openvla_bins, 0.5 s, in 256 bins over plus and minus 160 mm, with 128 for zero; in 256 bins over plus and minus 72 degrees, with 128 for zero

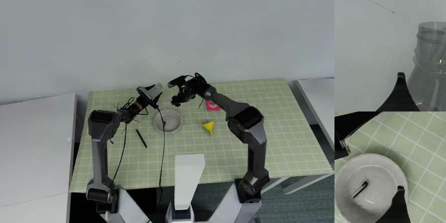R 68 -56 1007, -20 24 95, 84 -45 29, 61. L -57 -114 1058, 64 -62 46, 69 72 2, 49. Camera 930, -3 -56 -82

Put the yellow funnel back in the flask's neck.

210 176 119 105 148 135 221 201 141 126 105 143 103 113
